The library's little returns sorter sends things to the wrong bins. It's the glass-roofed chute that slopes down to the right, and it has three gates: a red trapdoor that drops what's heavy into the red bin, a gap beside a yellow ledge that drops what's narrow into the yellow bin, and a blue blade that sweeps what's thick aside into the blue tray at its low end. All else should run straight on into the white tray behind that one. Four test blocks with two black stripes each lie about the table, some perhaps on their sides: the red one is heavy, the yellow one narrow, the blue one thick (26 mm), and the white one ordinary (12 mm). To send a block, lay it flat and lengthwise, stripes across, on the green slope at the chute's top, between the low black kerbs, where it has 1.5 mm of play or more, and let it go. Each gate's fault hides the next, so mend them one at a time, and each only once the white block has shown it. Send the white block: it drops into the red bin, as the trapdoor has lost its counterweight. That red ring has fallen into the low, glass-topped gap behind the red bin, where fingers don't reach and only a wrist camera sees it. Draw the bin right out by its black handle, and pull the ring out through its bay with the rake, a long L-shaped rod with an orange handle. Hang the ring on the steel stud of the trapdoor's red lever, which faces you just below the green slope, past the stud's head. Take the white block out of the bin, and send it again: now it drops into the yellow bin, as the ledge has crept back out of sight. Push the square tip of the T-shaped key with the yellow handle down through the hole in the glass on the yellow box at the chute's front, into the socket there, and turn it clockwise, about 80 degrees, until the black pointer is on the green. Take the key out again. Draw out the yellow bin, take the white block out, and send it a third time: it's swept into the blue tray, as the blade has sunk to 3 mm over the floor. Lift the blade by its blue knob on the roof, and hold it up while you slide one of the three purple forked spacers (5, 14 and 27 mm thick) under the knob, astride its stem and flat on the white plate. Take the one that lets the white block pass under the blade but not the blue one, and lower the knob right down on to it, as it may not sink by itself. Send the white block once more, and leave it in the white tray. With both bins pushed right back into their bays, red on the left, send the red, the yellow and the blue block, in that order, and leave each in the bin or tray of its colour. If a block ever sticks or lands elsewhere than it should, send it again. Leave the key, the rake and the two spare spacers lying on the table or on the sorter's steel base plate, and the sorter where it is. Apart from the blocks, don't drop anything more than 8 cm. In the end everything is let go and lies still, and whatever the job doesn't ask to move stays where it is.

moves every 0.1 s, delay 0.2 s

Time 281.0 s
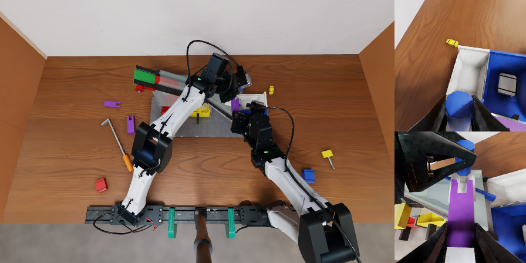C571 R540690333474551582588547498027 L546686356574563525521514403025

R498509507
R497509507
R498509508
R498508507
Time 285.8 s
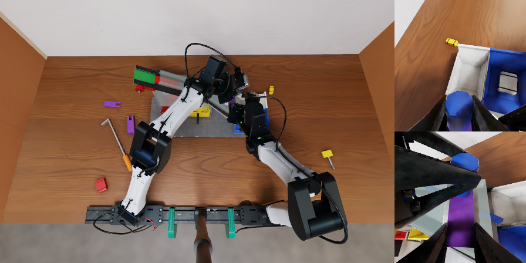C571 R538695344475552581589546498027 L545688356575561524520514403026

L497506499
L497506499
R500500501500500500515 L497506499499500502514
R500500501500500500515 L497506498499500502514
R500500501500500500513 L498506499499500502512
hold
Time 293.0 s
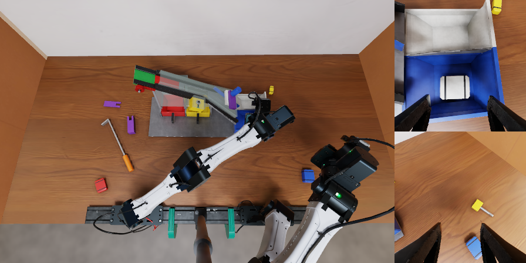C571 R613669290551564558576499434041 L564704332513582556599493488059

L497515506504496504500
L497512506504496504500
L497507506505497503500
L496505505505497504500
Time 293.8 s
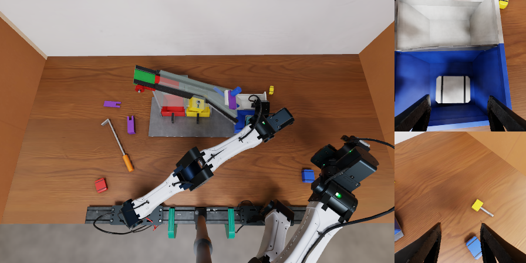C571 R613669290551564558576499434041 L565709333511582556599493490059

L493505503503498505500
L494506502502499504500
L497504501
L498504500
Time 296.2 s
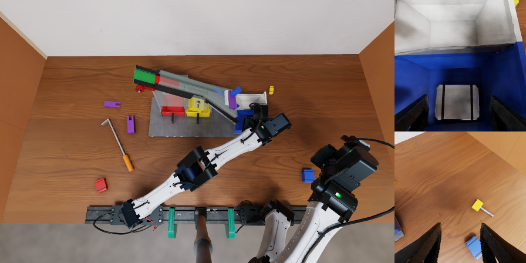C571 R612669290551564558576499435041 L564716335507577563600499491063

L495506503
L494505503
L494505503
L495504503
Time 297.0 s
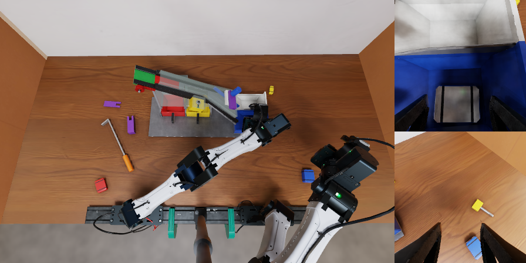C571 R612669290551564558576499435041 L564717335506577564600499491063

hold
hold
hold
hold
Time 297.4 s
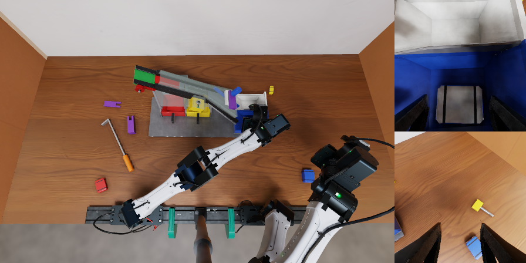C571 R612669290551564558576499435041 L563718335505577564600501491063

L500501501
L501503502
L501506502
L501508503
L500509503
L499510503
L499510503500501501500
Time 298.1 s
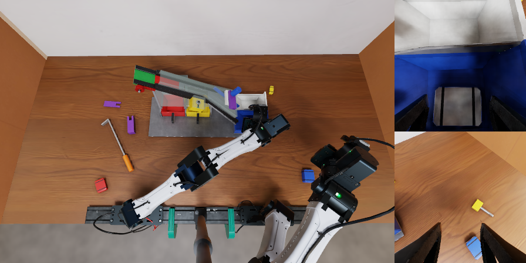C571 R612669290551564558576499435041 L564718336506577564600500491063

L499508503
L497507502
L496507501
L496506501
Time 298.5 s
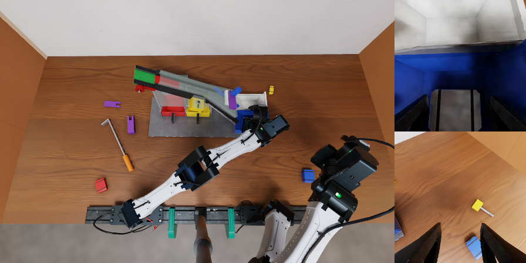C571 R612669290551564558576499435041 L565720336507576565600499491063

L496506500
L496506500
L497506500
L497506499
L498505498
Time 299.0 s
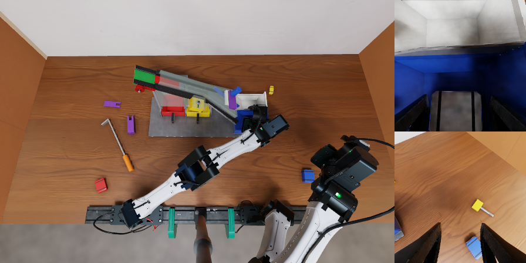C571 R612669290551564558576499435041 L564720337506575565600499491063

L499505498
L499504498
L500504497
L500504498
L500504498
L501503498
L500503498
L501503498
L500504498
L501503499
L500503499
L500503499
L500502499
L500503499
L500502499
L500502499
L500502499
L500502499
L500502499
L500502499
L500502499
L500502499500500500460
L500502499500500500460
L499502499500500500460
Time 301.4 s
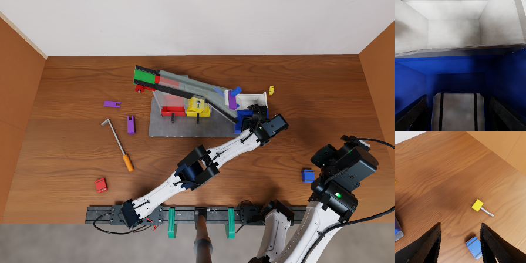C571 R612669290551564558576499435041 L564720337506576565600500491057

L499502499500500500460
L498503499500499501460
L498503499
L499502500
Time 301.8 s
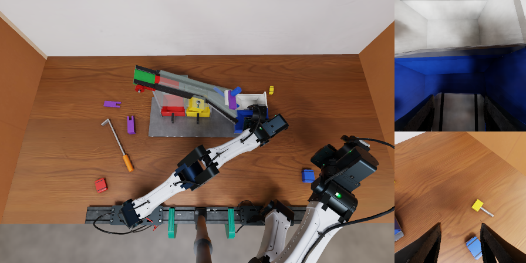C571 R612669290551564558576499435041 L564720337507575565600499491051

L499502499
L499502499
L499502499
L499502499
L499502500
L499502499
L499502499
L499502499
L499502499
L499502500
L499502500
L499489495
L498475491
L495456490498502498490
L496437489498504496490
L496418491497508490490
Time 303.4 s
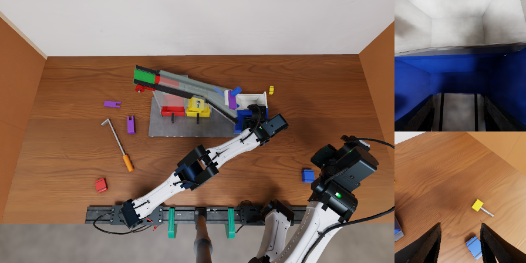C571 R612669290551564558576499435041 L562720337504577564600502491051

L503423496500506487490
L504409498500508483490
L508420498502506484490
L509429501505503485490
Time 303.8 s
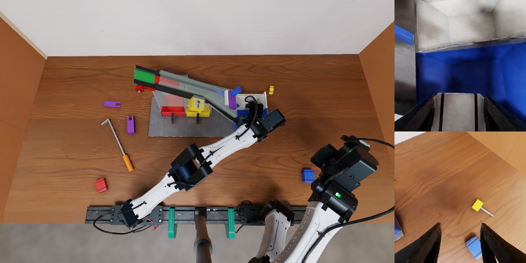C571 R612669290551564558576499435041 L557714334503582557599506486051

L499417507507502484490
L497426508507501486490
L499428511508499486490
L494412512509501484490
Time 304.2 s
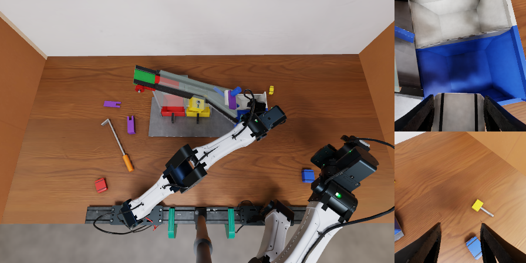C571 R612669290551564558576499435041 L557706330512586550597500477051

L495421509508500485490
L497426509509499486490
L490415512511500485490
L491425510510500487490
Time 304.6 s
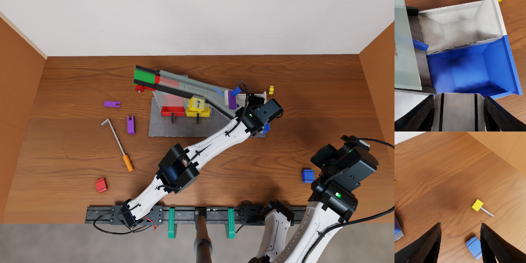C571 R612669290551564558576499435041 L555698331517586549596496473051

L494429511510498487490
L487416513511500485490
L490423510511499486490
L492427509511498487490
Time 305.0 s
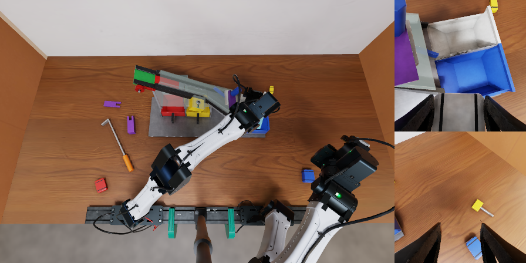C571 R612669290551564558576499435041 L552691332521585549595493470051

L484416512513499486490
L487426510512499488490
L489430510512498488490
L482418513514499487490
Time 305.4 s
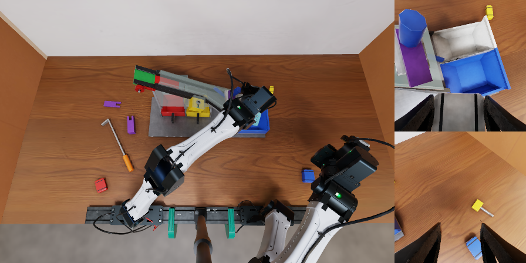C571 R612669290551564558576499435041 L549684334525583549594491467051

L486425509513499488490
L488429509512497488490
L479420512515497488490
L482427510514497488490
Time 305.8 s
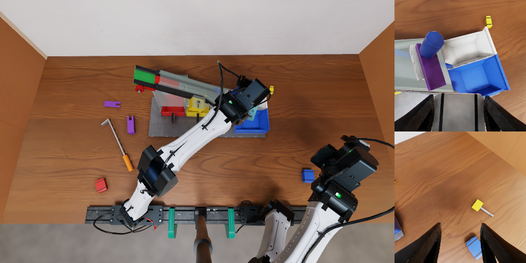C571 R612669290551564558576499435041 L545679336527582551593491465051

L484430509514497488490
L477418512517497488490
L481426508515498489490
L468416514518497490490
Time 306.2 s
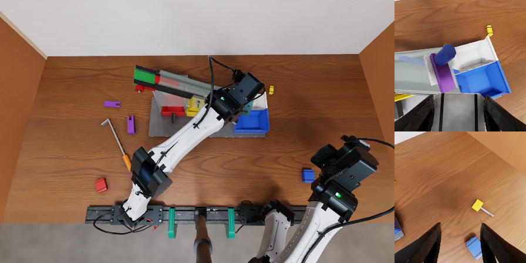C571 R612669290551564558576499435041 L541672338529579554593491464051

L474423511517496490490
L481431507515496490490
L474425509517496491490
L477432507516496491490
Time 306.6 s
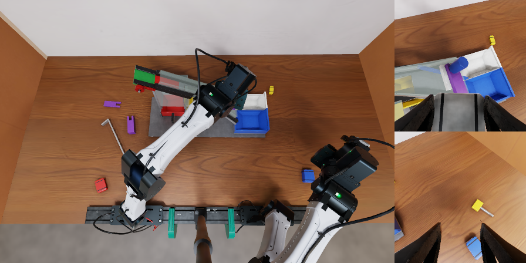C571 R612669290551564558576499435041 L535665342530575559593493463051

L461419513520494492490
L468424508518494492490
L476431505516495492490
L467426508519494493490
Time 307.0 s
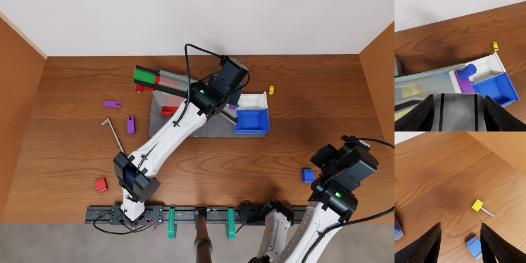C571 R612669290551564558576499435041 L531660344530572562592495462051

L471431507518494493490
L473433504516493492490
L462427506519492494490
L467432504518492494490
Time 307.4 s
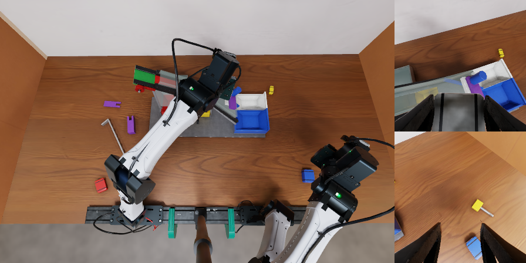C571 R612669290551564558576499435041 L524654348529569567593498462051

L451424509521490497490
L461429505519491496490
L470435501517492495490
L467437501517492496490
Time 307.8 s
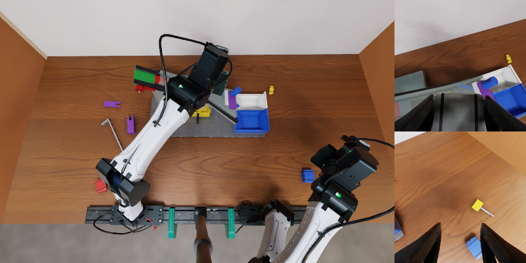C571 R612669290551564558576499435041 L516648351525565572593503465051

L458435504519490497490
L460435502518490496490
L455432502519489498490
L467437498517491496490
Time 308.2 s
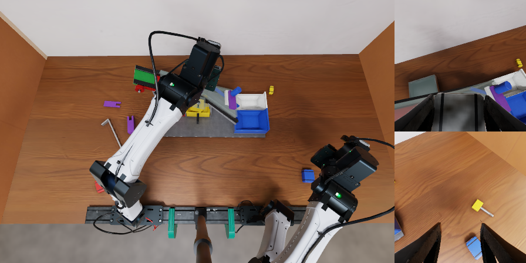C571 R612669290551564558576499435041 L510645354521562576594508467051

L472441496516492496490
L464444498515490498490
L452444500516488500490
L456443499516488499490
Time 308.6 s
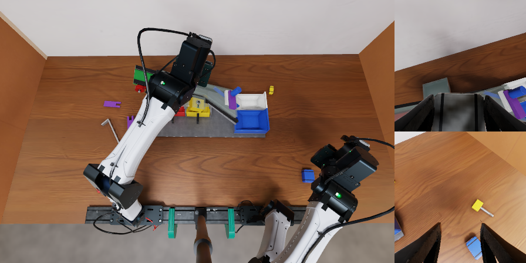C571 R612669290551564558576499435041 L504642356516559579595514471051

L453442499517488500490
L465442496516490498490
L458450497514489501490
L451456498513487503490
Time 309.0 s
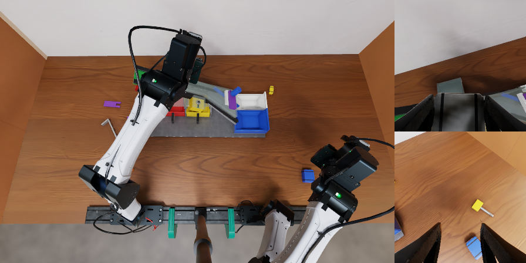C571 R612669290551564558576499435041 L494641359508558581595520476051

L444461499512485506490
L456457497513487503490
L460462495512488503490
L461469495509488504490
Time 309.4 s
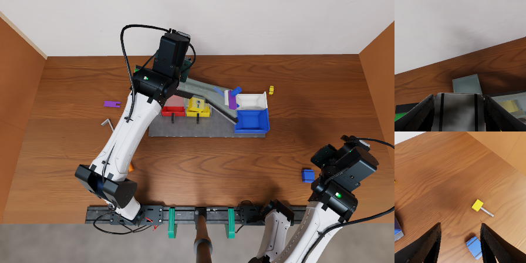C571 R612669290551564558576499435041 L483644362497559581594529483051

L455476497507486505490
L463470497509488503490
L467479496507489503490
L469487496504489504490
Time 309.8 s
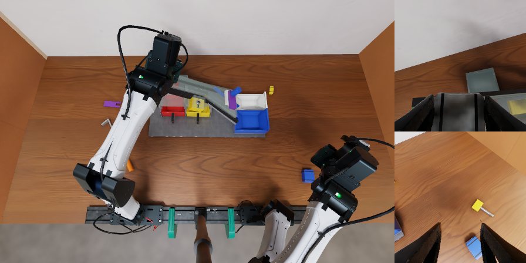C571 R612669290551564558576499435041 L475648362487561578592536487051

L468491496503489504490
L470488499504489504490
L475489499504490504490
L479487499505491503490
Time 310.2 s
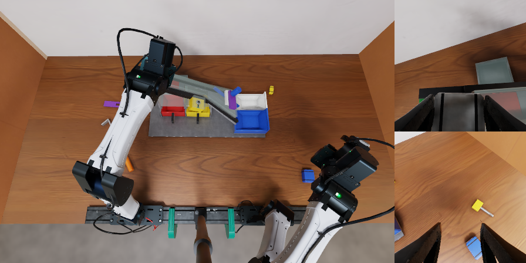C571 R612669290551564558576499435041 L468654362479565573590541489051

L481484499506491502490
L482480500507491501490
L482480500507491501490
L481483500506491502490
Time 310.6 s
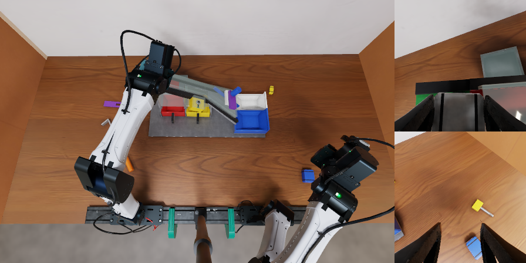C571 R612669290551564558576499435041 L465660361475568569589544489051

L479486500506491502490
L478488500505490503490
L477491499504490503490
L477491499504490503490
L477491499504490503490
L477491499504490503490
L477491499504490503490
L477491499504490503490
L477491499504490503490
L477491499504490503490
L477491499504490503490
L477491499504490503490
L477491499504490503490
L477491499504490503490
L477491499504490503490
L477490499504490503490
L477491499504490503490
L500500500500500500490
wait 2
L498499500
L496495500502498500490
L496490500503497499490
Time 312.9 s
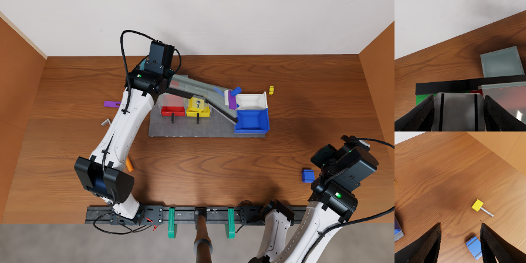C571 R612669290551564558576499435041 L465660361475568569589545488051

L495485500505496499490
L494479500506495499490
L493474500508494498490
L493468501510494497490
L493463501511493497490
L492460501512492497490
L492460502512492497490
L492460502513493497490
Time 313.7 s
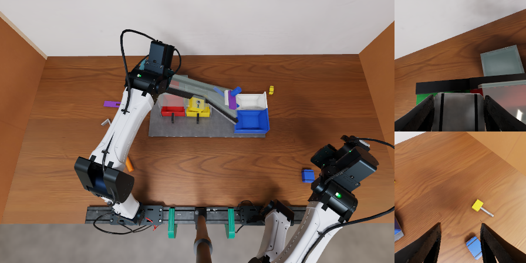C571 R612669290551564558576499435041 L465660361475569568588545487051

L492461502513493497490
L492461502513493497490
L492461502513493497490
L492461502513493497490
L493462502512494497490
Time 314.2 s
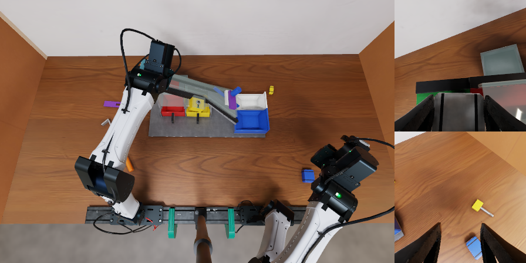C571 R612669290551564558576499435041 L465659361475569568588545488051

L495468501510496498490
L496476499508497498490
L497484497505499499490
L499490497
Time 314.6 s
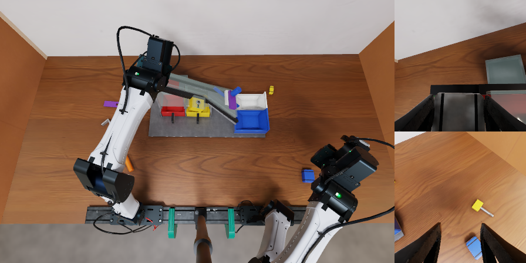C571 R612669290551564558576499435041 L463653362472564572589545495051

L500497499
hold
L501503501
L501503501
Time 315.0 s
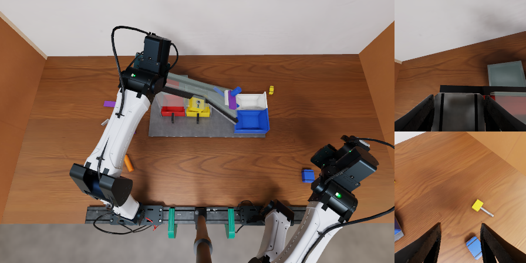C571 R612669290551564558576499435041 L463649361472561574590544498051

L501503500
L501503500
L501503500
L501503500
L501503500
L501503500
L497510500497499501490
L495515500496499502490
L493520500495498502490
L494520499495498502490
L494520500495498502490
L494519500495498503490
L493521500494498503490
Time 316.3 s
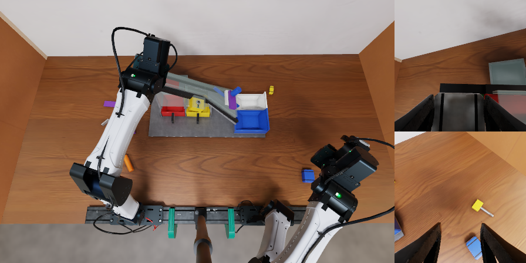C571 R612669290551564558576499435041 L462651361471562573590544498051

L493522500494498503490
L493524500494498503490
L493525500493498504490
L494522501494498503490
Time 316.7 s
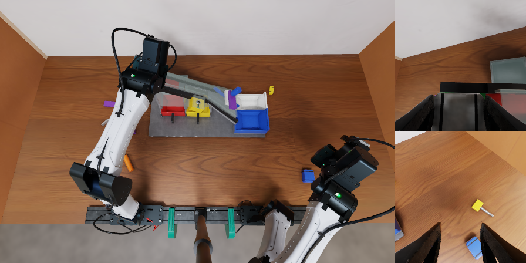C571 R612669290551564558576499435041 L461653361470563572589545498051

L496519501495498503490
L496519501495498503490
L497519501495499503490
L497519501495499503490
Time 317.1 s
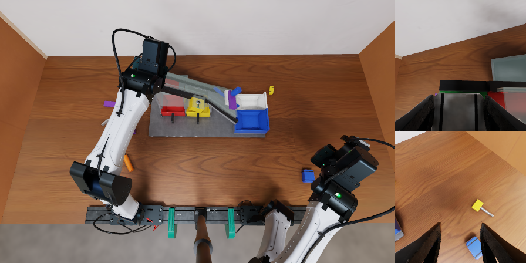C571 R612669290551564558576499435041 L460654361469564571589545498051

L497519501495499503490
L497515501496499502490
L498509500
L498503500
hold
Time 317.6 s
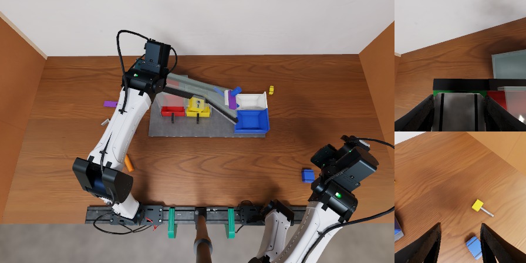C571 R612669290551564558576499435041 L460658361468566568588547497051

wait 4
L497502500
L495504501501499501490
L494504501
L496500501
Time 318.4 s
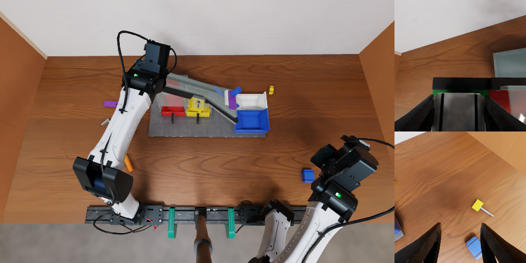C571 R612669290551564558576499435041 L458660361467566567588547497051

L496498500
L496498500
L495499499
L496498498
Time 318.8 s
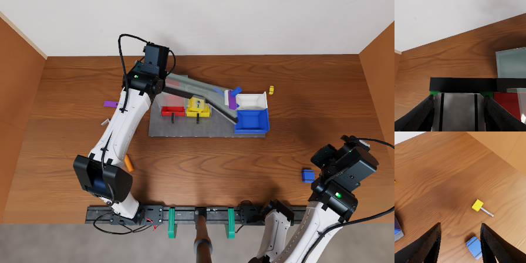C571 R612669290551564558576499435041 L457662362466566567588548498051

L496498498
L496498498
L496498498
L496498498
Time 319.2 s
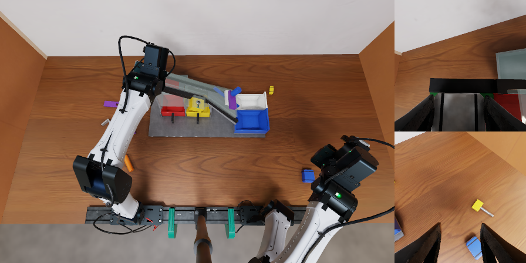C571 R612669290551564558576499435041 L457662362466565568588548498051

L496499498
L496499498
L496498499
L497499499
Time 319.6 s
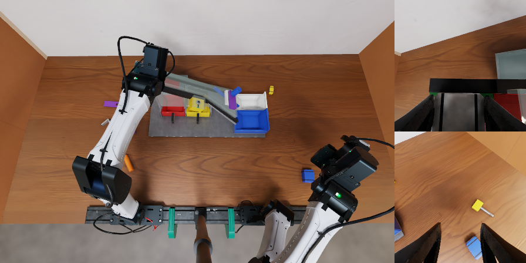C571 R612669290551564558576499435041 L457662362467565568588547498051

L498499499
L497499499
L498499499
L498499499
hold
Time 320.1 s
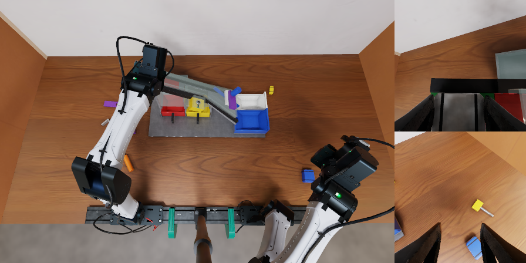C571 R612669290551564558576499435041 L457662362467565568588547498051

hold
L499499499500500501514
L499499499500500501508
L499499499501500501506
